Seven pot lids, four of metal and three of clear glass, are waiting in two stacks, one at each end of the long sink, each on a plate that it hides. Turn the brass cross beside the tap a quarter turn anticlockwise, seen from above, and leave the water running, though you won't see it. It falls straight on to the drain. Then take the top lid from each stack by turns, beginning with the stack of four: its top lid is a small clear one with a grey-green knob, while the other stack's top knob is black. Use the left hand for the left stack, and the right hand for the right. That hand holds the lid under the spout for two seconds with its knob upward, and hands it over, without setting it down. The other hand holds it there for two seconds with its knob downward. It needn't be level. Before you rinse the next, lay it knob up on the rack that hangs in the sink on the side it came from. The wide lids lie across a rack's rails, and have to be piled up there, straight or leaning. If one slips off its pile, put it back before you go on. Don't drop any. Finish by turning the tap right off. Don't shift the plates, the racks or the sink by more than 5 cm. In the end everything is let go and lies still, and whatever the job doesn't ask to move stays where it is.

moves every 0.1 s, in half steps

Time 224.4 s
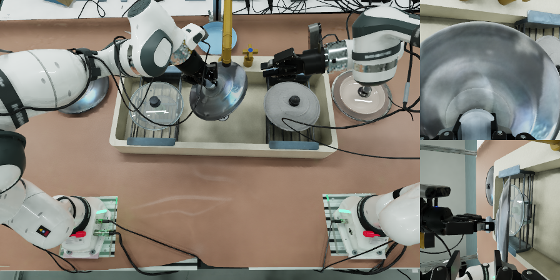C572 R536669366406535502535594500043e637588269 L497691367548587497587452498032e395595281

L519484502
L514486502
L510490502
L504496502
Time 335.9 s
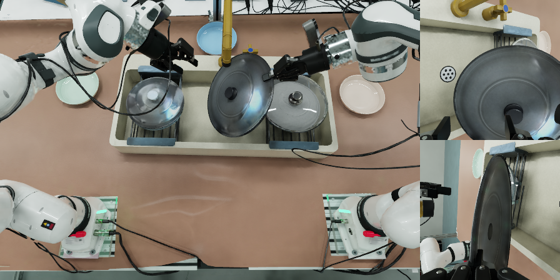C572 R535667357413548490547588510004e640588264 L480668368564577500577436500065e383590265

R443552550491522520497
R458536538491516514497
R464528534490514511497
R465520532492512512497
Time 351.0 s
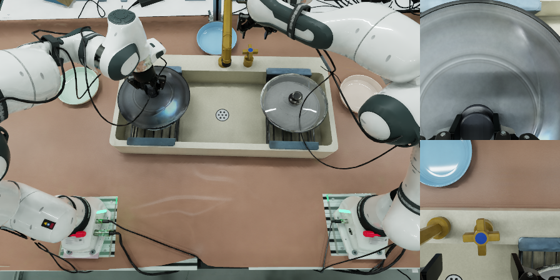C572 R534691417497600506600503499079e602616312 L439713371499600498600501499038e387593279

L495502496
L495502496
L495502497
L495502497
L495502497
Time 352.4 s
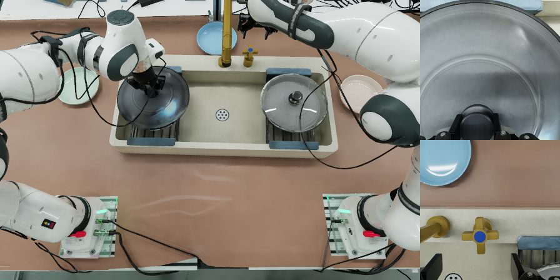C572 R535691416497600506600503499079e602616311 L438713371499600498600501499038e387593278

R496550505 L499502497499500502527
R496574505500492500500 L499502497499500502527
R495588506500490500500 L502498501500500500519
R492594507500486500500 L505464503500500500508
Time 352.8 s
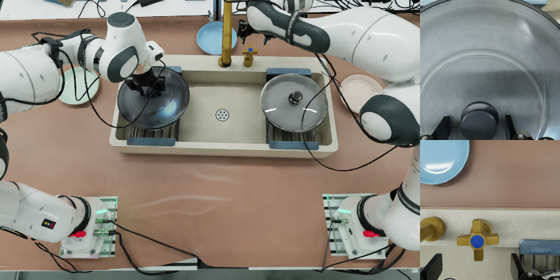C572 R535700416497600506600503500079e602616312 L437714369499600497600501499065e387593278

R491596509500486500500 L506432501
R492594512500486500500 L506406496
R491592514500486500500 L507388494
R493566514500488500500 L510410498
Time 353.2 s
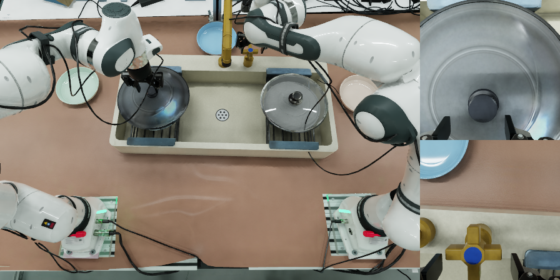C572 R535713416498600506600502504079e601618313 L437704368498600497600502499065e385592273

R494540513500490500500 L511418496
R494518513499492502500 L512432497
R494506513499492502500 L514438498
R494504513499494502500 L517452501
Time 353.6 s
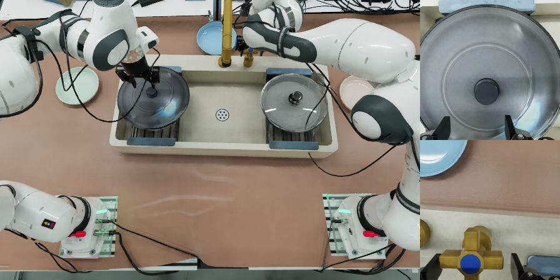C572 R535716416498600506600502505079e600620314 L436695367497600498600503498065e384591268

R494504513499494502500 L517454501
R494504513 L517458501
R492504512 L517458501
R493506510 L517460501
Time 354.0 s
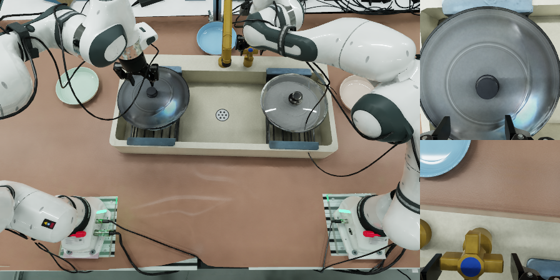C572 R535716417497600506600503508079e600620315 L436691366497600498600503499065e383590267

R495506506 L517462501
R497504501 L517464501
L519464502
R500498496 L519464502
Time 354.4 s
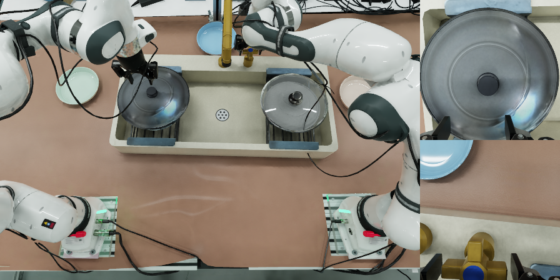C572 R534717418497600506600503508079e600622316 L436687366497600498600503499065e383590265

R503496495 L519470502
R503496495 L519476502
R503498495 L519482502
R502498496 L519484502
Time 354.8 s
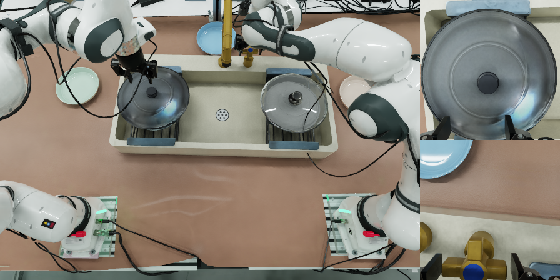C572 R534716418497600505600502508079e600622316 L436686366497600498600503499065e382590265

R502498496 L519486502
R502498496 L518488504
L514492502
L510498502
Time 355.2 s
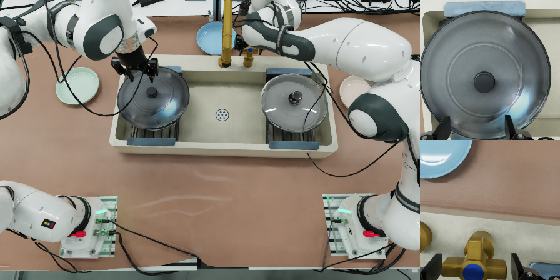C572 R534717418497600505600502508079e600622316 L437684366498600498600502499065e382590265

L506502501
L504506502
L503506504
L501506503
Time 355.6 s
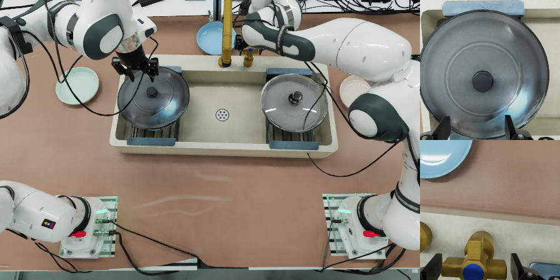C572 R534717418497600505600502508079e600622316 L438684366499600498600501499065e383590265

L501504503
L501502503
hold
hold
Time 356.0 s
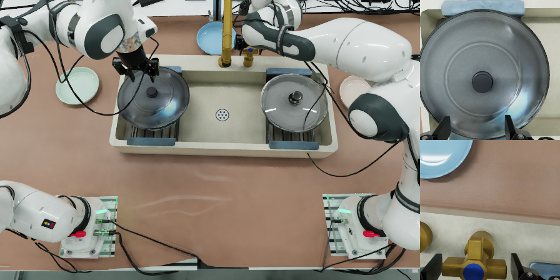C572 R534716418497600505600502508079e600622316 L438684366499600497600501499065e383590266

hold
hold
hold
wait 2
R498500499500500500460
